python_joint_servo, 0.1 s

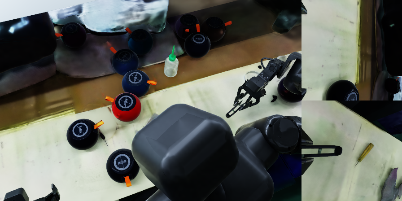R joints 74 -56 -50 -97 -11 -33 77, 159 -483 90, 3 52 -85, 100 1 4, 22. L joints 25 10 24 -152 -14 70 -51, 363 327 157, 79 -22 -58, -28 -96 -2, 107. Camera 5 133 1020, 38 -32 -87, -64 -77 0
right.servo_j([1.285, -0.974, -0.865, -1.690, -0.187, -0.569, 1.339])
right.gripper.move(0.022)
left.servo_j([0.434, 0.175, 0.423, -2.650, -0.238, 1.221, -0.887])
left.gripper.move(0.107)

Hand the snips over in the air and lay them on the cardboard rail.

right.servo_j([1.293, -0.959, -0.889, -1.951, -0.173, -0.349, 1.284])
right.gripper.move(0.000)
left.servo_j([0.444, 0.197, 0.433, -2.654, -0.170, 1.227, -0.836])
